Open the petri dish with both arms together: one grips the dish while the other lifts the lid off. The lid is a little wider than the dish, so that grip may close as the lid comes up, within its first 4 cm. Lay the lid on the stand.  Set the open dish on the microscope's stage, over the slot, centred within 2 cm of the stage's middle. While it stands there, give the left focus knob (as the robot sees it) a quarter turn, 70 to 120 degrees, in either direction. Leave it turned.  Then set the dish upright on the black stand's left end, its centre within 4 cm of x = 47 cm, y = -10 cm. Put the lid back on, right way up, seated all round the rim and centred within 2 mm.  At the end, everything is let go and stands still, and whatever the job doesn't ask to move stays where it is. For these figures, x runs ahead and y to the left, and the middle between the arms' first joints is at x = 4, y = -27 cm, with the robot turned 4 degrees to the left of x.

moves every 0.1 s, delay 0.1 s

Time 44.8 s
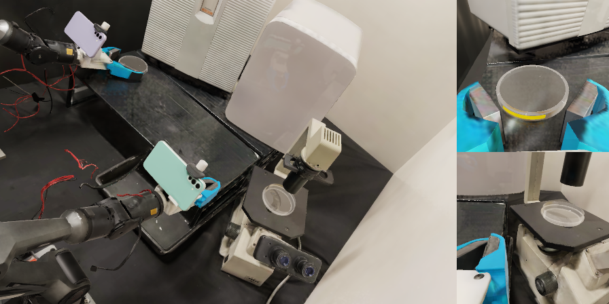C542 R553663389573521565566503425000 L478668499572527563566499425116

R499502500
R499502500
R499502500
R499502499
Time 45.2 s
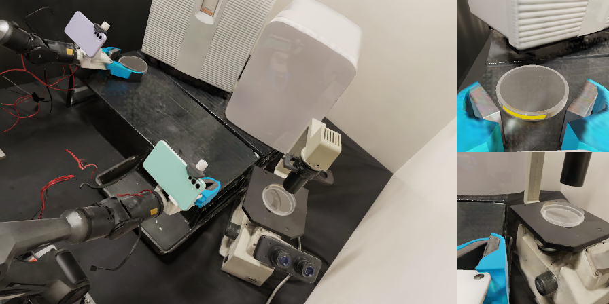C542 R553664389573521565566503425000 L478668499572527563566499425116

R500502499
R499502500
R499502500
R512498497500500501540
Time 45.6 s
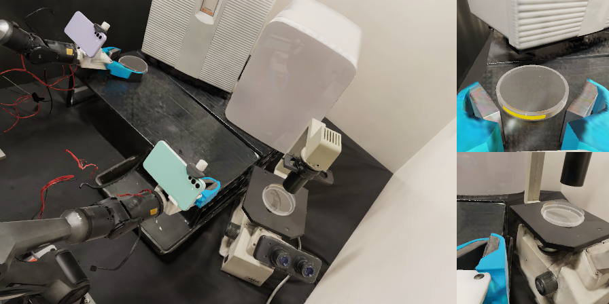C542 R553663389573521565566503425000 L478668499572527563566499425116

R523494495500500501540
R521496496500500502540
R525500497499502501540
R533500494499506501540
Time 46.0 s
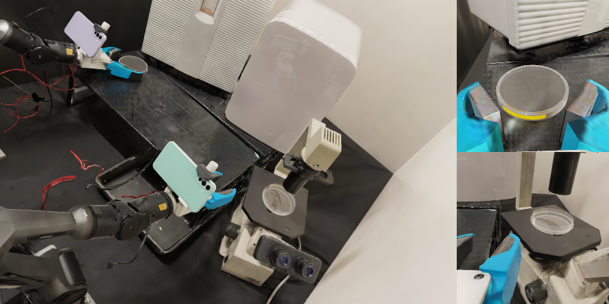C542 R560660387574520564565502424062 L478668499572527563566499425116

R531499493500507500540
R535500491501511500540
R539501490501514499525
R543502489500516499509
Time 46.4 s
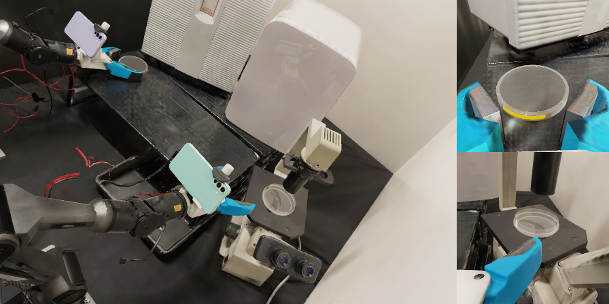C542 R571660385580521556556503417118 L478668499572527563566499425116

R545503491500515499500
R546504494500514499500
R536504497500510499500
R531507503500506500500
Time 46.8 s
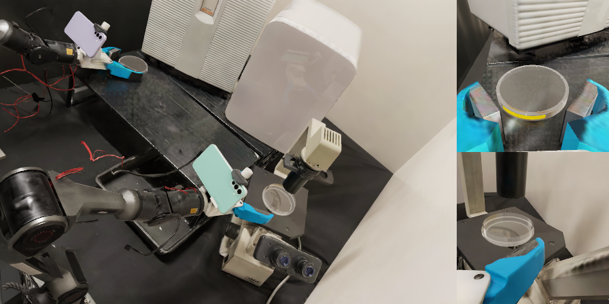C542 R585661383588520543543503410120 L478668499572527563566499425116

R528508508
R524509509
R520508508
R518507506
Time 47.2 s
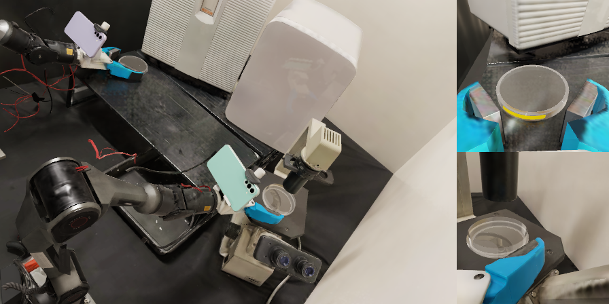C542 R593663387589521542542503409120 L478668499572527563566499425116

R517506505
R514505503
R512505502
R511505502
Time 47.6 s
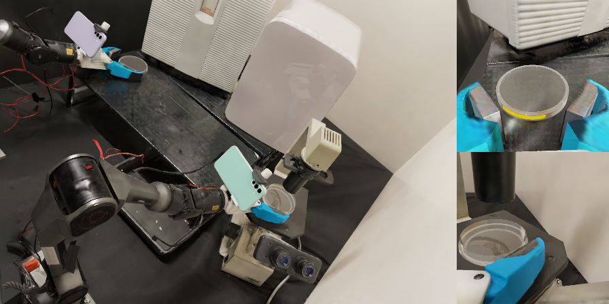C542 R597665388589521541542503409120 L478668499572527563566499425116

R509504502
R509504501
R509504501
R508504501
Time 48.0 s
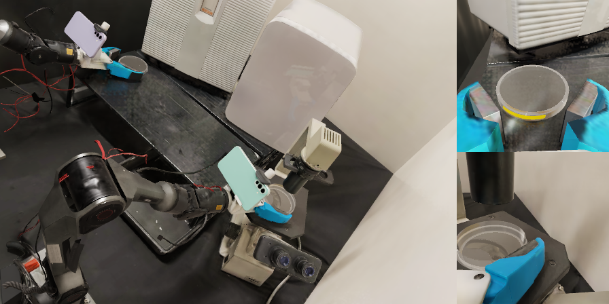C542 R599665389589521541542503409120 L478668499572527564566499425116

R506504500
R504503498
R503503498
R503502498
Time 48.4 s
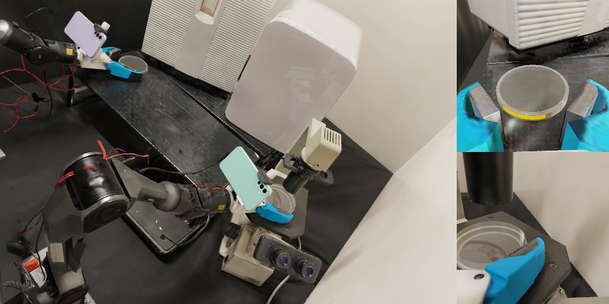C542 R600666390589521541542503409120 L478668499572527563566499425116

R503502498
R503502498
R503503498
R502503498
R502503498
R502503498
R502503498
R502503498
R502503499
R501503499
R501502499
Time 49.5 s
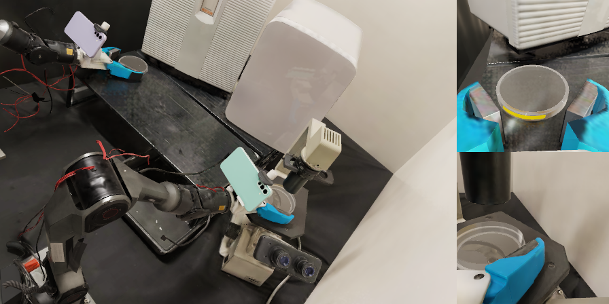C542 R601666390589521541542502409120 L478668499572527563566499425116

hold
hold
hold
hold
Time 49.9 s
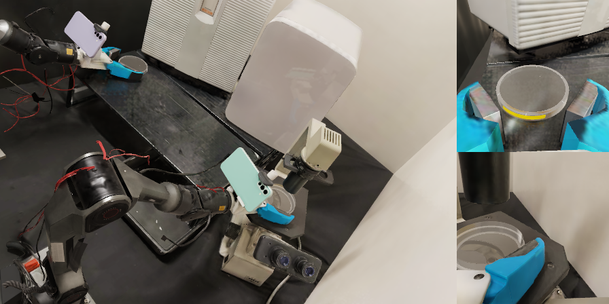C542 R601666389589521541542502409120 L478668499572527563566499425116

R500506500500500500494 L500506500500500500494
R500510500500500500494 L500511501500500500494
R499510500500500500489 L499510500500500500489
R498509499499500500489 L499509500500500500489
R498509499499500501489 L498509499500500501489
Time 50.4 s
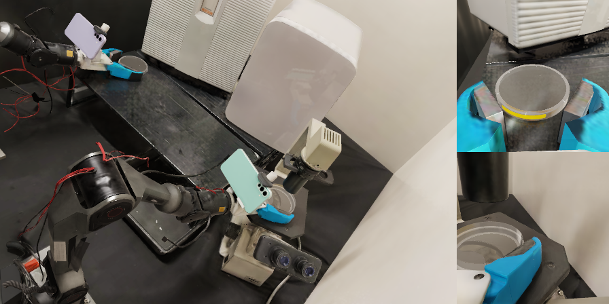C542 R601666390589518541541503409105 L478669499573525564566499425102

R497510500498499502489 L498508499499500501489
R497510500498499502489 L498509499499500502489
R497510500498499502489 L498509499498500502489
R496509500498500502494 L498504499498500502489
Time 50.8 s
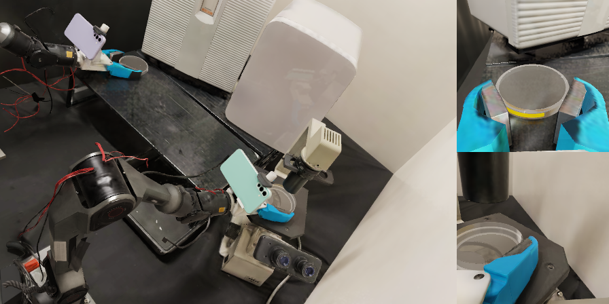C542 R601666390589518541542502409100 L478669499573525564566500425090

R495508500499500503494 L498499499498500502494
R489500502499500503494 L497489499499500501494
R483491503499500503504 L495480498500499501494
R472486510499497502500 L485474495502498498504
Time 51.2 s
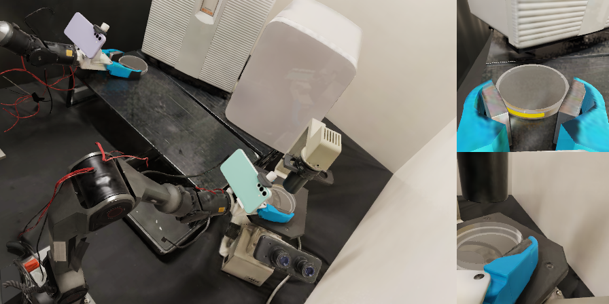C542 R600666390589519541541502409100 L477668499572527564566499425089

R465483516499494501500 L476470493506498494500
R472490514499495501500 L480476494505498494500
R470497517499492501500 L480482495505498495500
R466502520499490502500 L479483495505498495500
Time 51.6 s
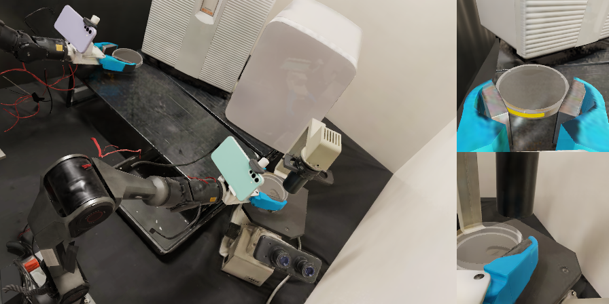C542 R592660394587519545546502411100 L472662496572521566567499426089

R460503526499487501500 L476480495506497494500
R467501522499489501500 L481482497505498494500
R467501522499489501500 L481482497506498494500
R464501524499488501500 L479481496506497494500
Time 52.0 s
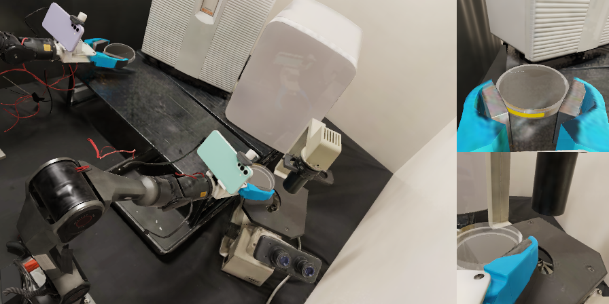C542 R582661401581520555556501417100 L465658495571515568569499428089

R459501527499486501500 L477480493507498494500
R466502522499489500500 L482482495506498495500
R466502522499489500500 L488486499504498496500
R464501523499489500500 L495490499502499498500
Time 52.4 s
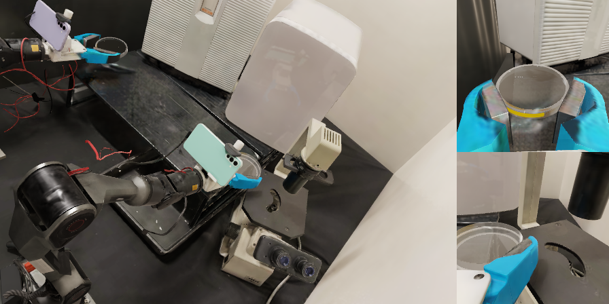C542 R572661409574520564566501425100 L460655493571508570571500429089

R460499525499488500500 L497492500
R468499520499490500500 L497493501
R467502519499491501500 L497495501
R464503521500491501500 L498496501
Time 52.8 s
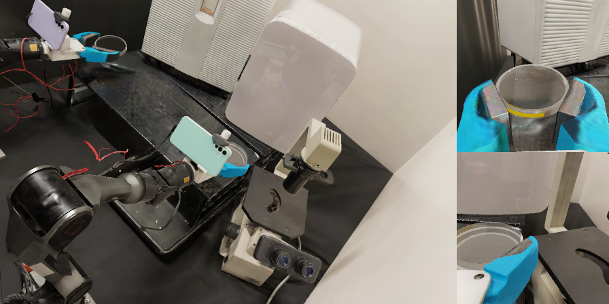C542 R563660416567520572573500432100 L459654493571507571571499429089

R460503524500490501500 L498496501
R469502518500492500500 L498496501
R470500518500493500500 L497496501
R467499520500492500500 L497496501
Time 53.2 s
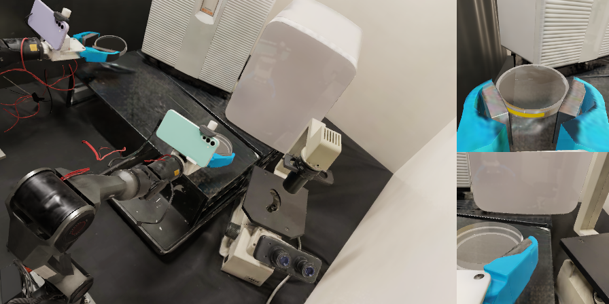C542 R551662424558521579580500441100 L459654493570507571571499429089

R463500523500491500500 L498495501
R471499518500493500500 L498496501
R471500519500493500500 L498496501
R469500522501492500500 L497496501
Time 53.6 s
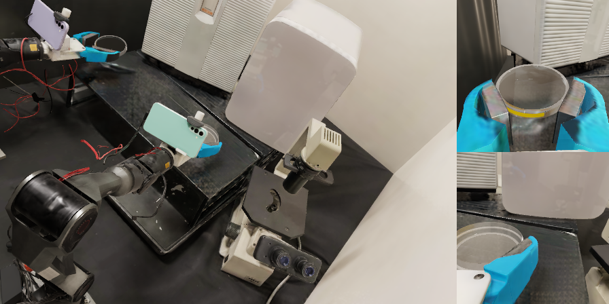C542 R541662430551521584586500448100 L459654493570507571571499429089

R464500526501491500500 L498495501
R472499520501493500500 L498495501
R472498521501493500500 L498496500
R469498523501492500500 L498496500
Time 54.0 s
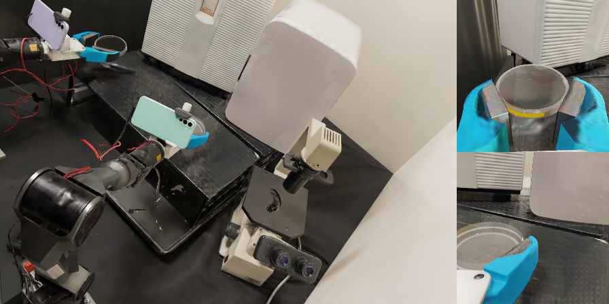C542 R531663437542521588590500456100 L459654493570507571571499429089

R465499526501491500500 L498495501
R471499520500493500500 L498496501
R471498520500493500500 L498496501
R468498522501492500500 L498495501
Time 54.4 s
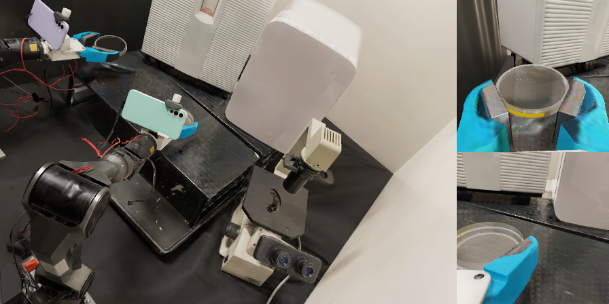C542 R522663444535521591593500464100 L459654493570507571571499429089

R463501526500491500500 L497495501
R471501520500493500500 L497496501
R470499521501492500500 L498496501
R467499522501492500500 L498496500
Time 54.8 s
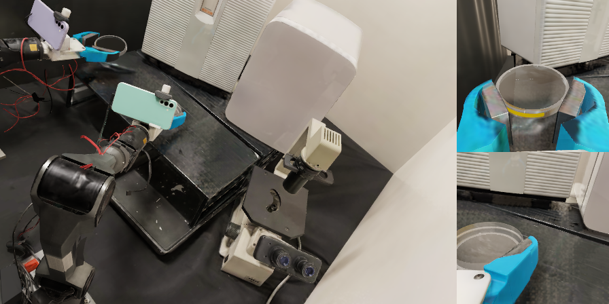C542 R512664452527521594596500473100 L459654493570507571571499429089

R462499526501491500500 L498496501
R468498520500492500500 L498496501
R469498520501492500500 L498496501
R466499522500491500500 L498496500
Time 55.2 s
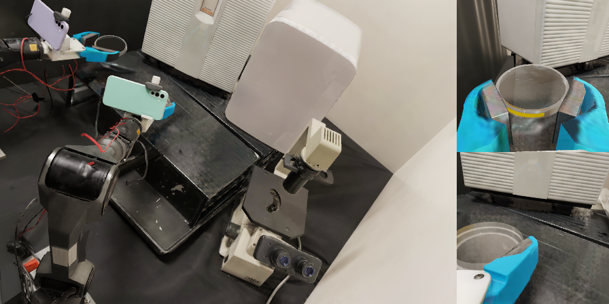C542 R502664459518520596598500481100 L459654493570507571571499429089

R461501525500490500500 L498496501
R467501520500492500500 L498496501
R467504519499492500500 L498496501
R468505519499492500500 L498496500
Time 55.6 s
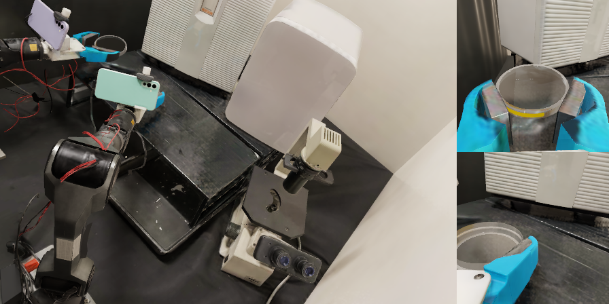C542 R492665466510520597599500490100 L459654493570507571571499429089

R468506519499493500500 L498496500
R476505513499495500500 L498496501
R480506510499496500500 L498496501
R483506509499496500500 L498496501
